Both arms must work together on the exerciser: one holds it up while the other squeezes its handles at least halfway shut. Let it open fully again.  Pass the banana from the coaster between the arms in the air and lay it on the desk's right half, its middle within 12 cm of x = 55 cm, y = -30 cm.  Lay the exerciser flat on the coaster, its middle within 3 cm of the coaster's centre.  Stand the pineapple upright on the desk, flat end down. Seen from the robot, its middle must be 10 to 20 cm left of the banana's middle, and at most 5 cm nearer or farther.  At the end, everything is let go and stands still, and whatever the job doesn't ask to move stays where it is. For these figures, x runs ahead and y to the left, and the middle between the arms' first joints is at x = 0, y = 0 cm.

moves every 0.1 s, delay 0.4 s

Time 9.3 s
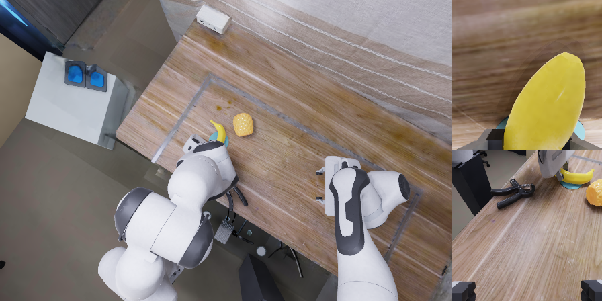C581 R578747259449586503506500600077e552643166 L486791301532586540422500563032e464652234

L502470499
L508458495500508500490
L514449491500516501490
L517446485499522500490
L516446480499524500490
L516449477499524500490
L517451475499525501490
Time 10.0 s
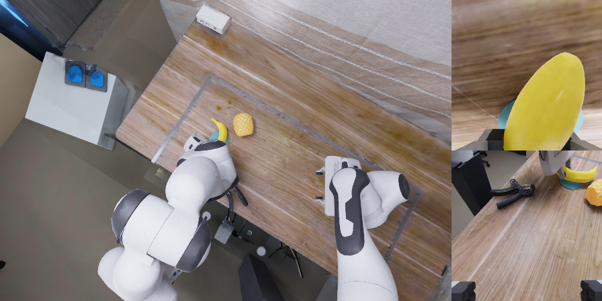C581 R578747259449586503506500600077e552643166 L488786302534586539425499566032e463650232

L521457472499526500490
L523463471499526500490
L524471469498526500490
L526477469498526500490
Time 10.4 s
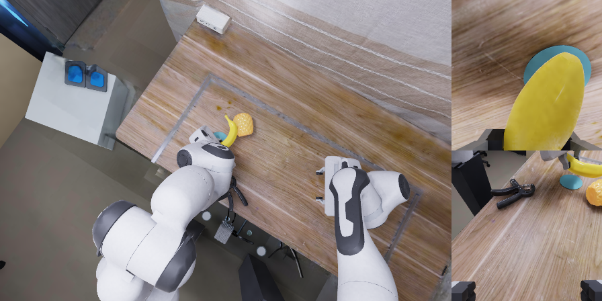C581 R578747259449586503506500600077e552643166 L496773301542586530444499583032e456643226

L530484469498526501490
L533489469499526501490
L536494468499526502490
L538497470500526502490
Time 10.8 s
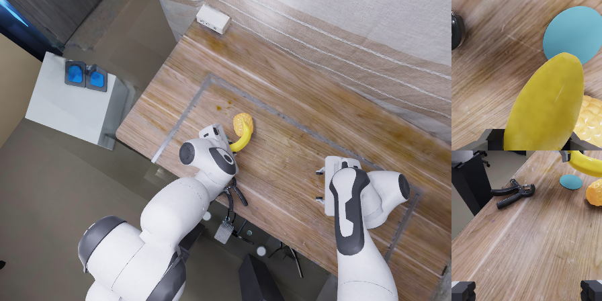C581 R578747259449586503506500600077e552643166 L504764295549585517468499595031e453639218

L540499473500527501490
L541501476500527501490
L542504478501528501490
L542506480501528501490
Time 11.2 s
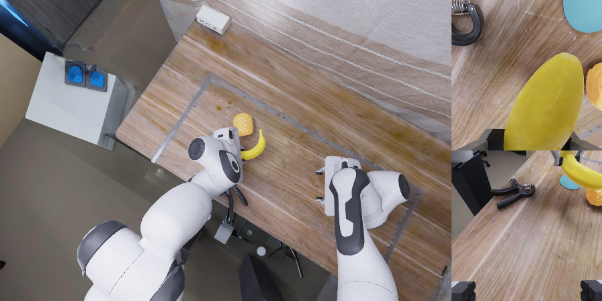C581 R578747259449586503506500600077e552643166 L515763287552585503494500600031e453638216

L543507480501528501490
L544507480501529501490
L541507482501527501490
L537506485500524501490
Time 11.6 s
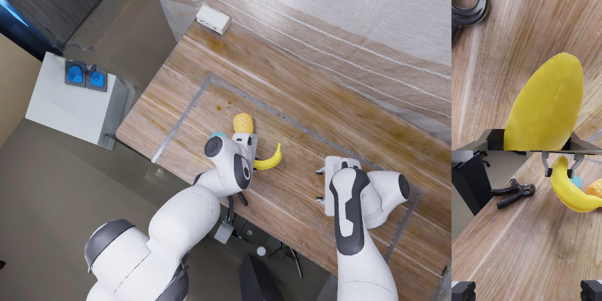C581 R578747259449586503506500600077e552643166 L527762279551585489520500598031e456639216

L531506488500521501490
L520504494500515501490
L516503496501512501490
L513502496501511501490
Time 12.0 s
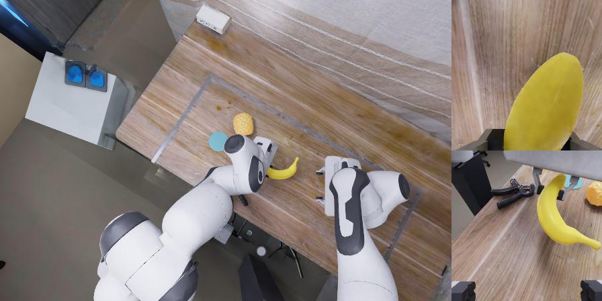C581 R578747259449586503506500600077e552643166 L540764272547585477545500589031e460641219

L513501495501511501490
L512500495501510501490
L512500495501509501490
L511500496500508501490
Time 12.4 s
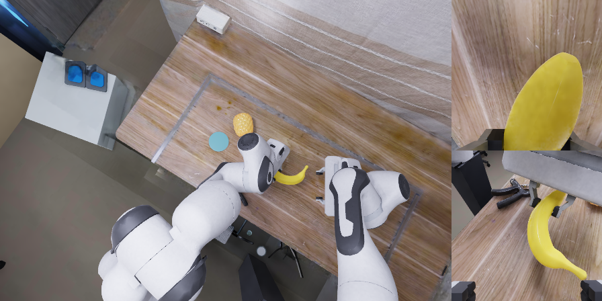C581 R578747259449586503506500600077e552643166 L546766269543585470557500582031e464644221

L510500496500508501490
L509500497500508501490
L507499498501507501490
L504499499501505501490
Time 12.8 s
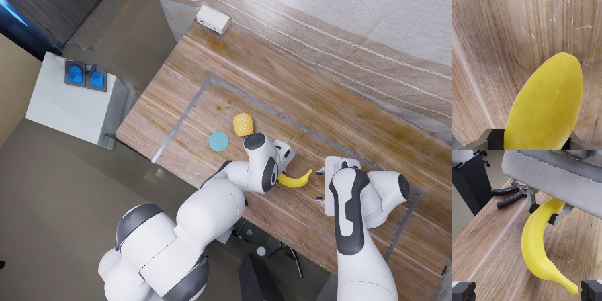C581 R578747259449586503506500600077e552643166 L550766267541585467563500578031e465645222

L502498500501504501490
L501498500501503502490
L501498500501503502490
L501498500501503502490
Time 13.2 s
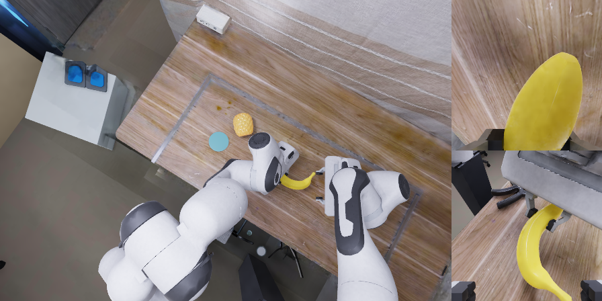C581 R578747259449586503506500600077e552643166 L552767266539585465567500574031e467646223

L501498500
L501498500
hold
hold
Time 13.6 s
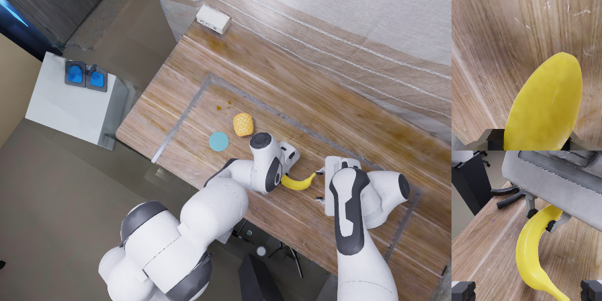C581 R578747259449586503506500600077e552643166 L552767266538585465569499573031e467646223

hold
hold
hold
hold
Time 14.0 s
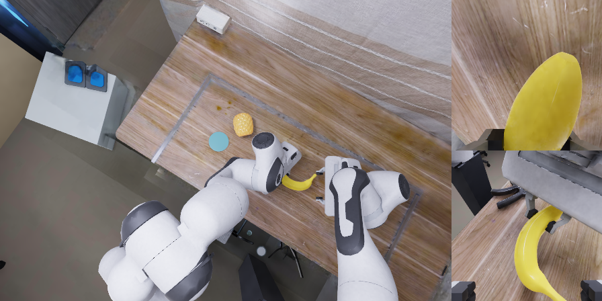C581 R578747259449586503506500600077e552643166 L553766266537586465570499572031e467646223

hold
R492512500
R484525500500501500500
R478534499
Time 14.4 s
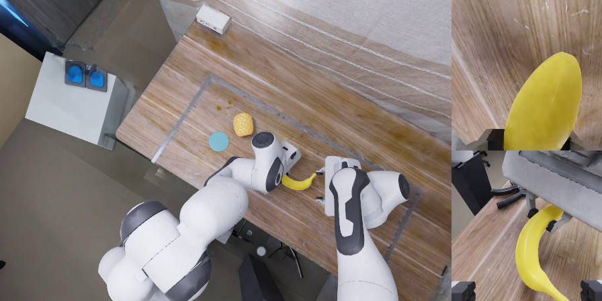C581 R578747259449586503506500600077e552643166 L552766266537586465569500572031e467647223

R479529499
R479527499500502501500
R482522500
R483519500502502502500
R484517500502502503500
R486515500502502503500
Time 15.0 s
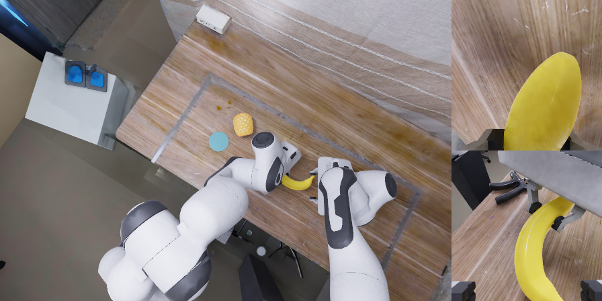C581 R574755258451587501506502600077e551645169 L552766266537586465569500572031e467647224

R488512500502502503500
R489511500502501503500
R489509500503501503500
R489509500503501502500
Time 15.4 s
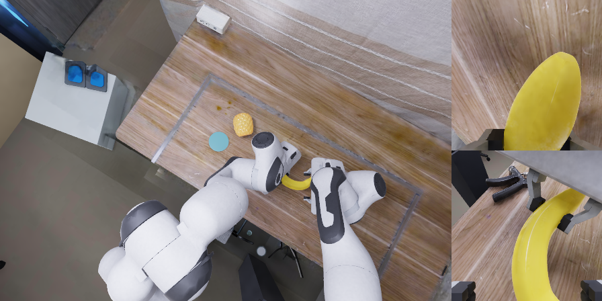C581 R570761259451587501507503600077e550646171 L552766266537586465569500572031e467647224

R489509500503501502500
R490508500503500503500
R491505500503500503500
R493503500503500503500
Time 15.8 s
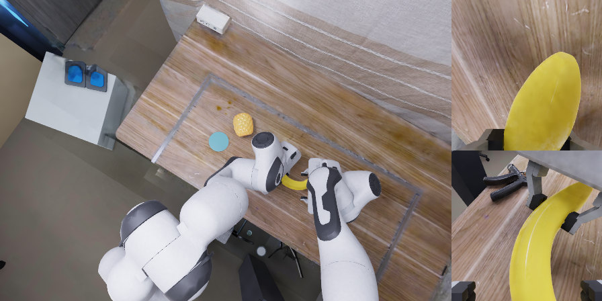C581 R568764259451587501507503600077e550647172 L552766266537586465569500572031e467647224

R495502500503500503500
R495501500503500503500
R495501500503500503500
R496501499503500502500
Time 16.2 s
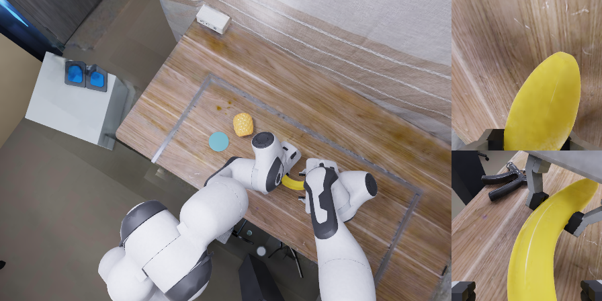C581 R567766259451587500507504600077e550648173 L552766266537586465569500572031e467647224

R498501499
hold
hold
R501498499
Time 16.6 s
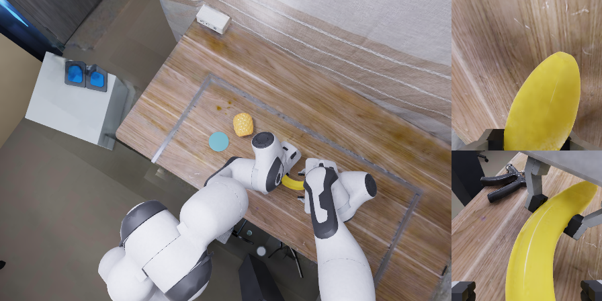C581 R566766259450587502507502600077e550648173 L552766266537586465569500572031e467647224

R500498499
R499498500
R499498500
R499498500
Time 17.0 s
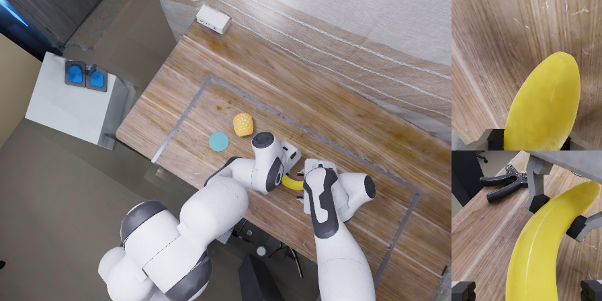C581 R566767259450586503507501600077e550648173 L552766266537586465569500572031e467647224

R499498500
R500498499
hold
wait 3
R500500500499500500460
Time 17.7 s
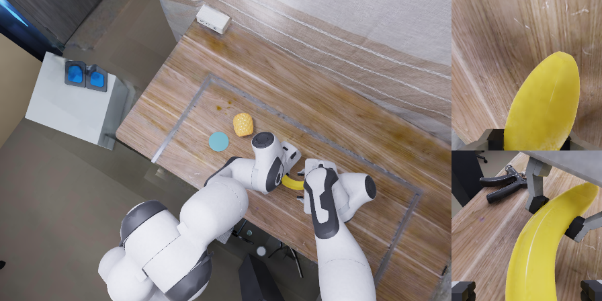C581 R566766259450586503507500600077e550648173 L552766266537586465569500572031e467647224

R500500500499500500460
R500500500499500500460
R500500500499500500460
R500500499499500500469 L499500503
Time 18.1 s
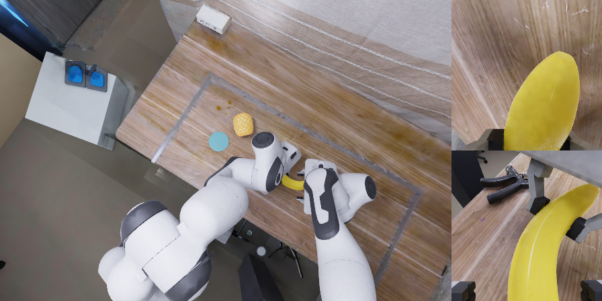C581 R566766259449586503507501600070e550648173 L552766266537586465569500572031e467647223

R500500499499500500469 L499500502
R500500499499500500469 L499500502
L499500502500499500540
L499500502500499500540
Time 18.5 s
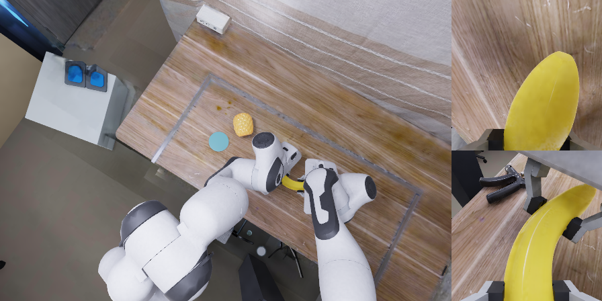C581 R566766259450586504508500600031e550648173 L553766266537586464570500572031e467646223

L499500502500499500540
L500500502500499500525
L501500499500500499510
L502500498500500499509
L502500497500500499506
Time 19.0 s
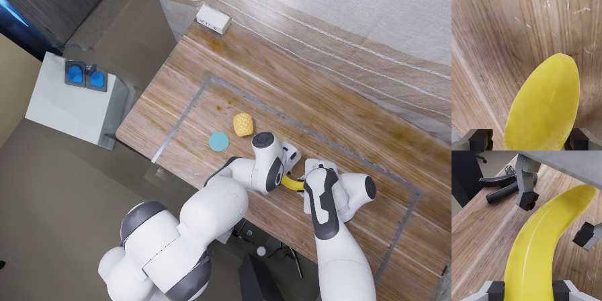C581 R566766259450586504508500600031e550648173 L552766266537586464569500572060e467646223

L502500497500500499506
L502500497500500499506
L494488503500500499506
L486476509500500500506
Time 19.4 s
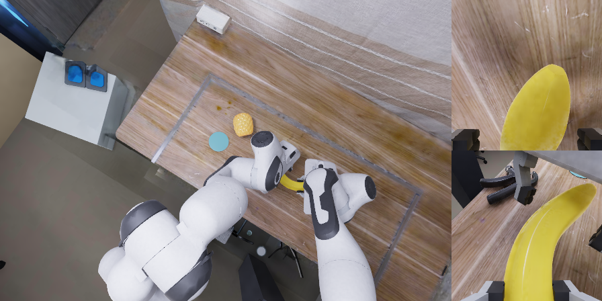C581 R565766259449586503508501600031e550648173 L552766267537586465569500572072e467646224

L482470513500500500506
R514503496500502500490 L471475511499506500506
R527507492500505500490 L462486507498511501506
R539511487500507501490 L455497504498516501506
R534512488501506501490 L460502500498514502506
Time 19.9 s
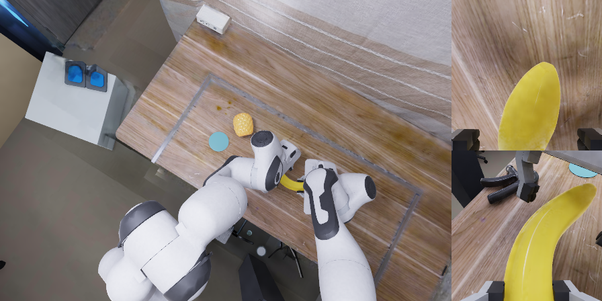C581 R566766258450586503508501600031e550648173 L552764268538586466568499573072e466646223

R536515487501506501490 L458507499498516502506
R536517488502505501490 L456509498498518501506
R539518487502506501490 L452511498498520501506
R531516491503504501490 L459508498498516501506
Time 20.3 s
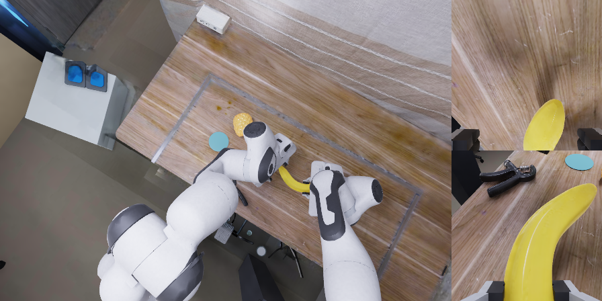C581 R573767256450587505513502599031e552648172 L545760272537585463573498568072e462644222

R533517491503505501490 L458509499498517501506
R534517492504505502490 L457510499498518501506
R539518492504506502490 L453513499498520501506
R533516496504505502490 L460511499498516501506
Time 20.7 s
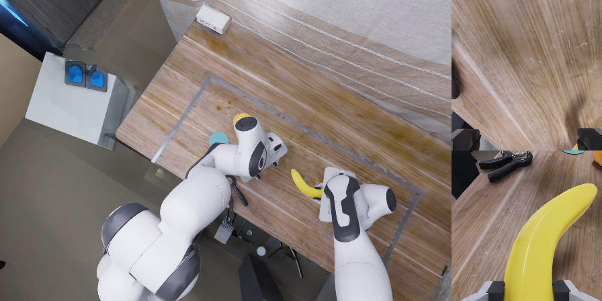C581 R584769251451587507519503598031e556649172 L535763273531585457582499557072e460644224

R535518496504506501490 L459512500497517501506
R536519496504506501490 L458513500497518501506
R540520495504507501490 L454515500497520501506
R534518498504505501490 L461513500497516501506
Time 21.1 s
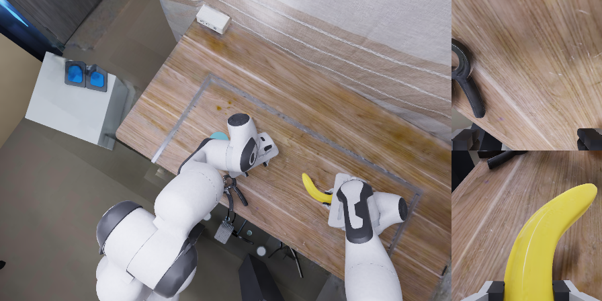C581 R594773246451587510525503597031e560650173 L525765274525585453589498545072e458644226

R525523501504503501490 L461513500497516501506
R514526505504501501490 L463512499497515501506
R507527508504500501490 L464511499497515502506
R504527509504500501490 L467509498497513502506
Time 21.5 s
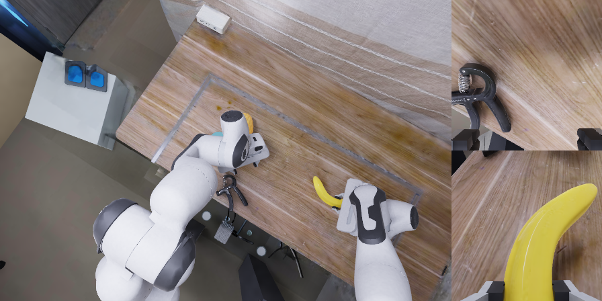C581 R604776242452587513531503595031e564652173 L515769276518585450595498531072e456644228

R505524509504500501490 L471508498497512502506
R505521509504500500490 L474506498497510501506
R505517509505501500490 L479505497497508501506
R504516509505501500490 L483503497497506501506
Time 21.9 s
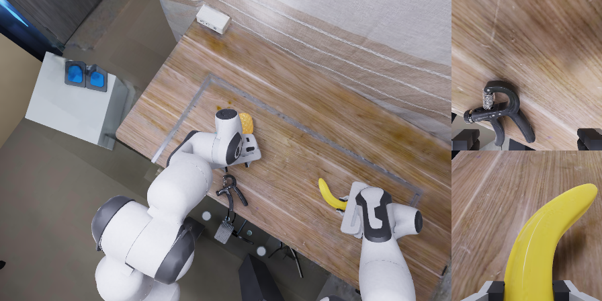C581 R609781241452587514533504594031e567655175 L506772277512584448598498520072e455645230

R504516509505501500490 L486502496497505502506
R504518509505500499490 L488501496497505502506
R503519510505500499490 L489500496497504502506
R503518510505500499490 L489500496497504502506
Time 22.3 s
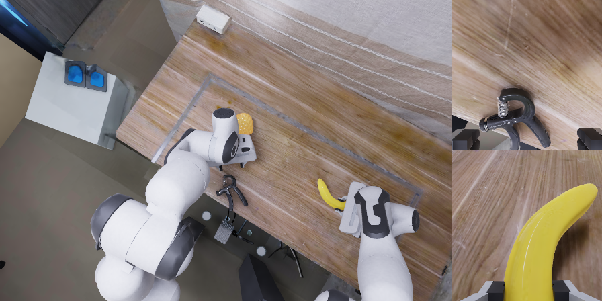C581 R609784240451586513533504594031e569658177 L502774277509584447599498514072e455646231

R503516509505500499490 L491500498498503502506
R503513509505501499490 L494500499498502501506
R504510509505501499490 L498500500499501500506
R503509509505501500490 L500500500500500500506
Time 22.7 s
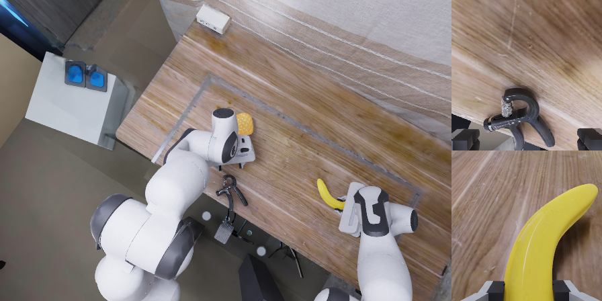C581 R609787240451586513533504594031e569659178 L501774277507584446599499511072e455646231

R503508509505501500490 L501500501500500500506
R503509509504501500490 L501500501500500500506
R503508507503500499490 L501500501500500500506
R502507504 L501500501500500500506
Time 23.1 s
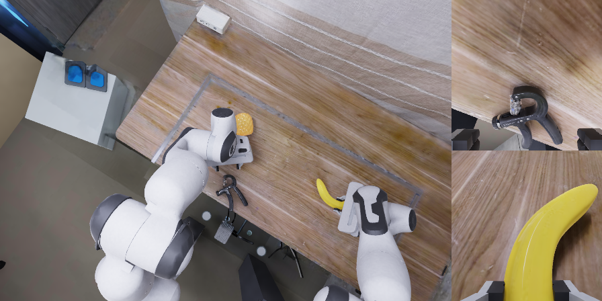C581 R609788241451586514533504594031e570660179 L499774276505583444600500509072e455646231

R501504503 L501500501500500500506
L501500501500500500506
L501500501500500500506
R500497500 L501500501500500500506
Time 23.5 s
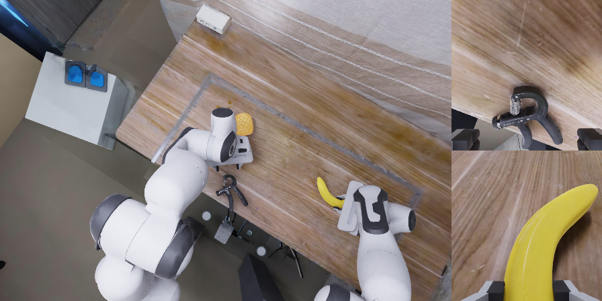C581 R610790242451586516534501594031e571661179 L499774276505583444600500509072e455646231

R500498499 L501500501500500500506
R500498498 L501500500500500500506
R499498498 L501501500500500500506
R499498498 L501501500500500500506
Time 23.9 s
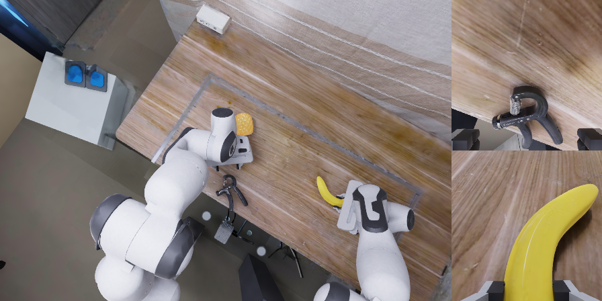C581 R610791243452586517533500594031e571662180 L499774276505583444600500509072e455646231

R499498498 L501500500500500500506
R499498498 L501500500500500500506
R499498498 L501500500500500500506
R499498498 L501500499500500500506
R499498498500500500540 L500500499500500500506
R499498498500500500540 L500500499500500500506
R499498498500500500540 L500500499500500500506
R499499498500500500525 L500500499500500500506
R499499498500500500505 L500500500500500500506
L500500500500500500506
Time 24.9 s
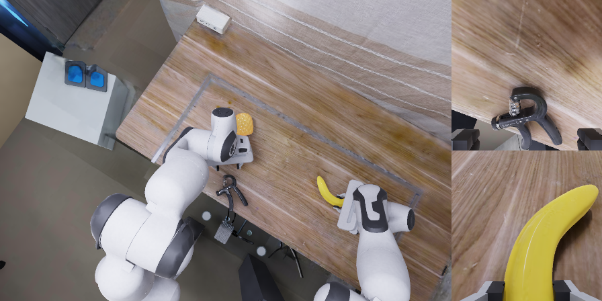C581 R610791243452586517534500594042e571662180 L499774276505583444600500509072e455646231

L500500500500500500506
L500500500500500500506
L500500500500500500506
R506489499 L501512491500500500506
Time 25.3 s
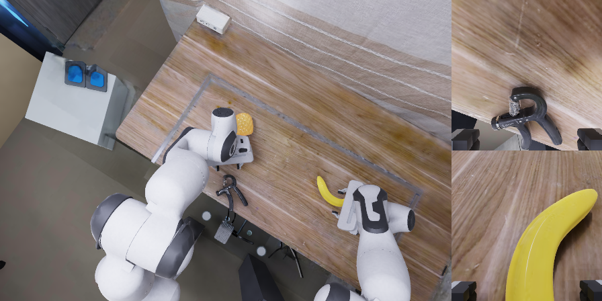C581 R610790243452586517534500594076e571662180 L499774276505583444600500509072e455646231

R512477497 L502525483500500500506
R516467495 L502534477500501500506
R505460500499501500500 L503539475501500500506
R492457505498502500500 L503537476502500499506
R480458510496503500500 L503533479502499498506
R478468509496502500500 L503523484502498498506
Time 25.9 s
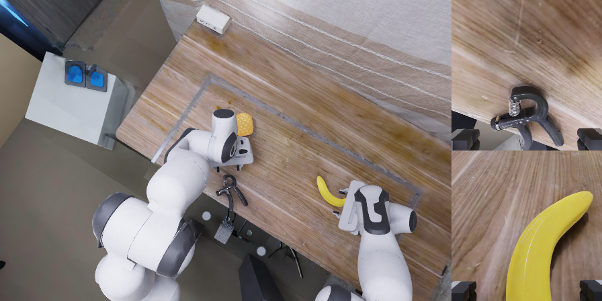C581 R612788243452586518534499594076e571660178 L499777274504582443600501508072e456647232

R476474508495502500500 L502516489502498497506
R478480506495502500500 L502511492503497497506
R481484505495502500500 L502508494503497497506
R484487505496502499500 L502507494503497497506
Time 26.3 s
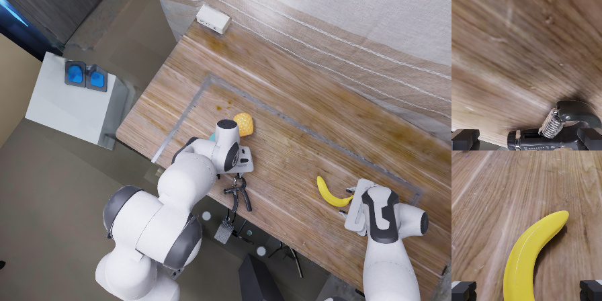C581 R612776245454586521536497593076e568655174 L499787268501582442600502506072e459650235

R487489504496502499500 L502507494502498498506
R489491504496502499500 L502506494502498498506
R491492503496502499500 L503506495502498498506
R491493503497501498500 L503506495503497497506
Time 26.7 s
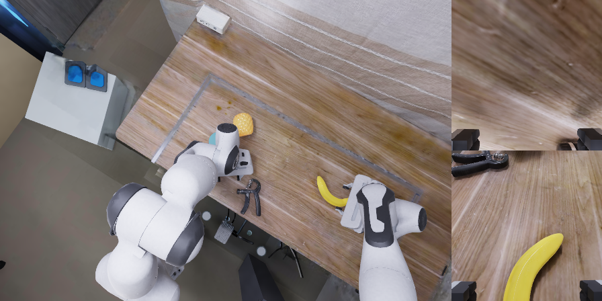C581 R606770248454586520537498593076e565651171 L499790266502582442600502506072e460652236

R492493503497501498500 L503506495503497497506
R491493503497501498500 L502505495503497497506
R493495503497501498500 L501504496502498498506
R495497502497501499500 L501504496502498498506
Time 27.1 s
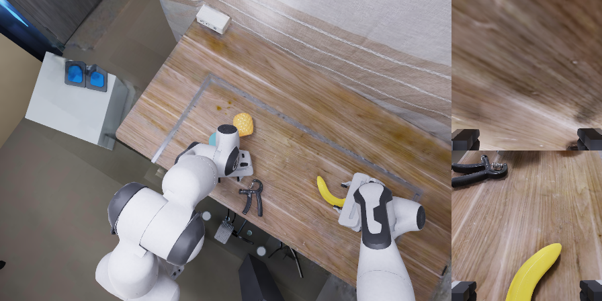C581 R604767250454587520538498592076e563649170 L499791265501582442600502506072e460652236

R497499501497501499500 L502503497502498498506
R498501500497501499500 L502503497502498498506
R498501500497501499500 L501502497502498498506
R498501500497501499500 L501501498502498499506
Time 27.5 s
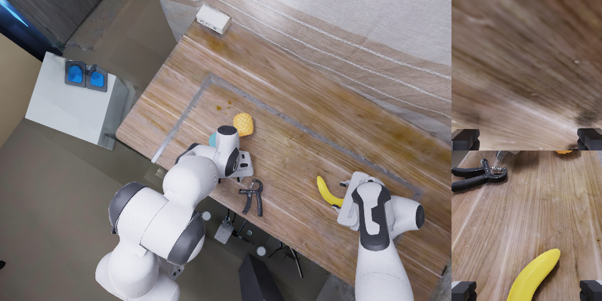C581 R602765250455587520538498592076e562648169 L500792265502582442600502506072e460652237

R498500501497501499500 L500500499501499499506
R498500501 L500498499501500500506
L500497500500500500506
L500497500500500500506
